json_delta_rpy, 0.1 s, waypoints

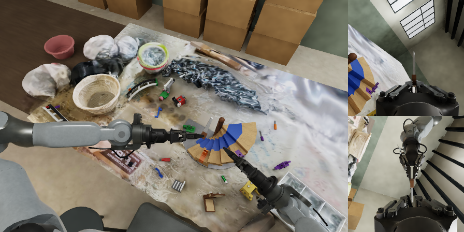R 466 -79 279, 22 93 30, -48 -17 86, 16. L 463 15 306, 44 -90 -1, -49 -24 84, 9. Camera 135 -39 949, 47 23 -85, 44 -90 0

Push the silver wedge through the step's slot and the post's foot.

{"right": {"position": {"x": -13.0, "y": -57.8, "z": -22.0}, "rotation": {"roll": -6.1, "pitch": 0.4, "yaw": -2.0}, "grip": 0.20}, "left": {"position": {"x": -3.4, "y": -2.3, "z": -13.0}, "rotation": {"roll": 3.6, "pitch": 1.0, "yaw": 1.0}, "grip": 0.00}}
